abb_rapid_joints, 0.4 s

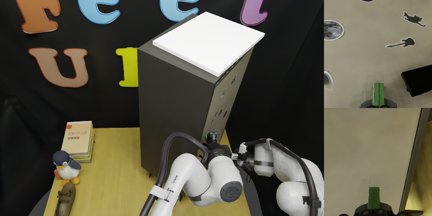R joints 40 -5 -50 -147 86 124 -47, 501 -227 232, 42 79 -44, -20 -39 -90, 0. L joints -5 -45 -41 -126 20 138 36, 356 -65 625, 90 -4 -43, -43 1 -90, 0. Camera -246 191 1418, 70 -6 -71, -4 -100 4
T_ROB_R: MoveAbsJ [39.6,-5.0,-50.0,-147.3,85.7,124.1,-47.4], vmax, fine, tool0;
T_ROB_R: g_MoveTo 0.4;
T_ROB_L: MoveAbsJ [-4.8,-45.4,-41.3,-126.0,20.4,137.7,35.6], vmax, fine, tool0;
T_ROB_L: g_MoveTo 0.0;

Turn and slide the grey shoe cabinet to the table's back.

T_ROB_R: g_MoveTo 0.2;
T_ROB_L: MoveAbsJ [-3.8,-45.0,-41.8,-124.9,21.7,136.5,34.3], vmax, fine, tool0;
T_ROB_L: g_MoveTo 0.4;
